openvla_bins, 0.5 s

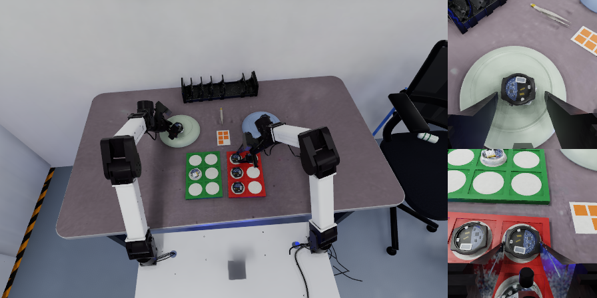R 68 36 1054, -69 45 56, -8 -82 56, 46. L -224 -98 1094, 47 0 88, 73 56 -39, 61. Camera 919, -1 -55 -83

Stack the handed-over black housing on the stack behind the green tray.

123 118 115 129 126 125 97 149 148 94 128 151 160 178
